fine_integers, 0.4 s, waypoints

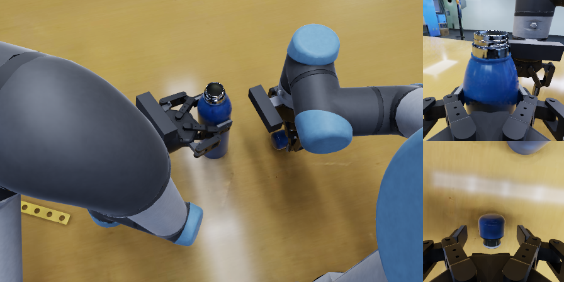R 408 -204 56, 0 0 -100, 99 14 0, 70. L 441 -54 158, 33 -91 -24, -94 -34 0, 65. Camera 75 53 772, 44 -12 -89, -26 -97 0
40756,-20374,5577,-20596,-23689,12,6984,44077,-5406,15810,16708,-11711,13041,6534

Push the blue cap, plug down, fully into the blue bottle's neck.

40743,-20518,2616,-20602,-23718,56,6002,44098,-5425,15824,16704,-11680,13010,2515
